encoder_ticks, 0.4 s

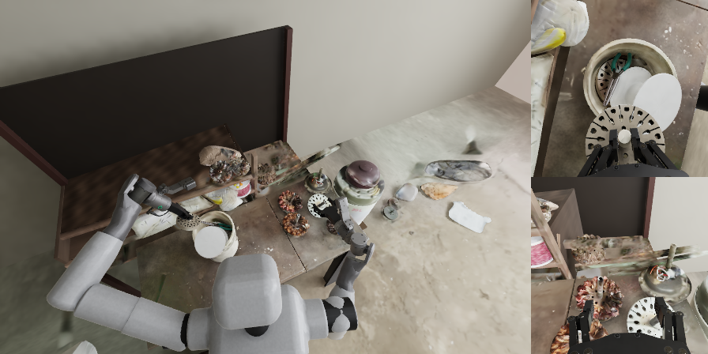R joints -1 8 33 -124 -7 47 55, 471 -321 261, 93 28 -25, 29 -96 1, 72. L joints -148 57 138 -90 -63 59 -70, 422 267 336, 12 -37 -92, -79 -60 14, 15. Camera -96 -37 1216, 62 -3 -79, -8 -100 -3
2037,2140,2428,635,1972,2587,2678,72,366,2692,3617,1021,1332,2722,1251,15

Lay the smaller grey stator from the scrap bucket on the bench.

2037,2140,2428,635,1972,2587,2678,72,374,2720,3644,1091,1430,2651,1153,0
